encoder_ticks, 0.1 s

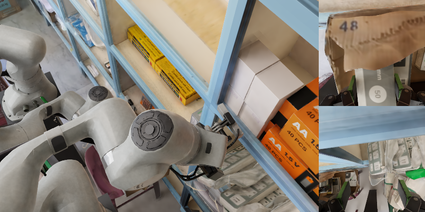R joints -3 -62 -7 -159 -3 124 -5, 349 -355 276, 46 0 -89, 0 -100 -1, 88. L joints 45 -76 -133 -147 -120 129 11, 229 86 -261, 10 4 -99, 10 -99 -3, 69. Camera 98 -555 1050, 24 43 -87, 87 -49 0
2016,1341,1971,234,2016,3462,1987,88,2560,1182,539,370,685,3517,2177,69

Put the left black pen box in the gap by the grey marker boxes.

2016,1341,1971,234,2016,3462,1987,88,2556,1234,580,387,763,3517,2121,29
